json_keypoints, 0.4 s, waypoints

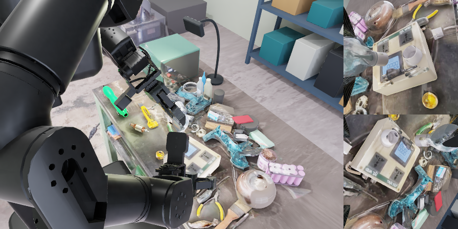R 155 -298 138, 59 37 -72, 67 -72 17, 95. L 237 -120 174, 38 -49 -78, 15 87 -47, 59. Camera -154 -650 824, 40 61 -68, 84 -55 1
{"right": {"points": [84.6, -342.5, 224.1, 116.9, -256.6, 127.9, 193.5, -339.5, 147.8]}, "left": {"points": [190.5, -61.3, 268.2, 242.3, -85.5, 155.6, 230.8, -154.0, 192.6]}}

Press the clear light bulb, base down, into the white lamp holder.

{"right": {"points": [84.8, -342.3, 224.3, 117.1, -256.4, 128.0, 193.6, -339.3, 148.0]}, "left": {"points": [174.6, -100.8, 266.2, 233.1, -136.6, 162.9, 197.0, -185.0, 178.0]}}
